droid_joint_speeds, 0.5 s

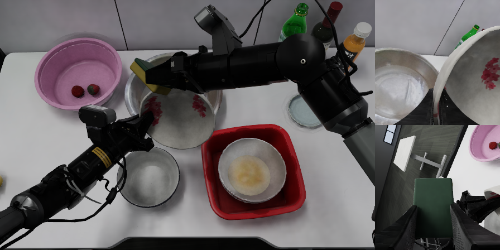R joints 34 99 -103 53 58 3, 312 59 403, 15 90 -40, 38 -43 -82, 34. L joints -26 78 -29 18 -31 -39, 336 107 222, 78 -55 -28, -42 -80 43, 4. Camera 2 1 846, 45 3 -89, 2 -100 -2

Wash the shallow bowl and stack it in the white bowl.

[-0.54, -0.57, 0.86, 0.17, -0.06, 0.26, 1.00, -0.04, 0.36, -0.80, -0.40, 1.24, -0.22, 1.00]
